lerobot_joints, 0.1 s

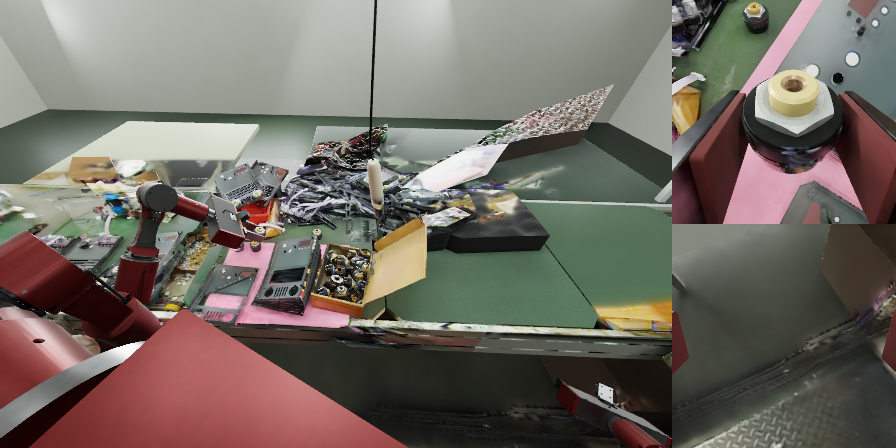R joints 110 -78 -86 -77 18 54 -9, 613 -408 -84, 70 3 -71, 2 -100 -2, 92. L joints -98 -71 67 -123 -52 100 32, 511 528 141, 59 -41 -70, -60 -80 -3, 38. Torso joints 553. Base. Head 28 40. Camera 83 30 704, 67 36 -65, 48 -88 1
{"right_j1.pos": 109.8, "right_j2.pos": -77.7, "right_j3.pos": -85.8, "right_j4.pos": -77.0, "right_j5.pos": 18.0, "right_j6.pos": 53.6, "right_j7.pos": -9.3, "right_grip.pos": 99, "left_j1.pos": -98.5, "left_j2.pos": -70.5, "left_j3.pos": 67.3, "left_j4.pos": -123.4, "left_j5.pos": -52.4, "left_j6.pos": 99.6, "left_j7.pos": 31.6, "left_grip.pos": 42, "t1.pos": 552.8, "forward.pos": 0.0, "left.pos": 0.0, "turn_left.pos": 0.0, "pan.pos": 28.5, "tilt.pos": 40.1}

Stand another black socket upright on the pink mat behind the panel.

{"right_j1.pos": 109.8, "right_j2.pos": -77.7, "right_j3.pos": -85.8, "right_j4.pos": -77.0, "right_j5.pos": 18.0, "right_j6.pos": 53.6, "right_j7.pos": -9.3, "right_grip.pos": 99, "left_j1.pos": -93.2, "left_j2.pos": -74.7, "left_j3.pos": 59.9, "left_j4.pos": -117.0, "left_j5.pos": -56.3, "left_j6.pos": 89.6, "left_j7.pos": 39.7, "left_grip.pos": 0, "t1.pos": 552.8, "forward.pos": 0.0, "left.pos": 0.0, "turn_left.pos": 0.0, "pan.pos": 28.4, "tilt.pos": 40.0}
